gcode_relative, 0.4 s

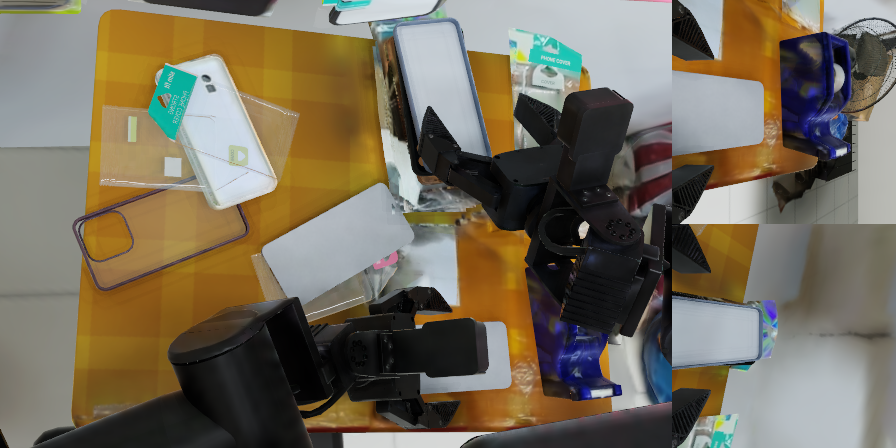R 434 -175 133, 78 13 -61, 16 -99 0, 97. L 189 -178 20, 1 -77 -64, -100 -1 -1, 91. Camera 154 194 903, 19 -27 -94, -6 -96 27

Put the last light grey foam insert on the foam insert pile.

T1 G91 G1 X0.0 Y0.0 Z0.0 A0.0 B0.0 C0.0 S96.6
T2 G91 G1 X-0.3 Y1.4 Z7.3 A0.0 B0.0 C0.0 S92.1
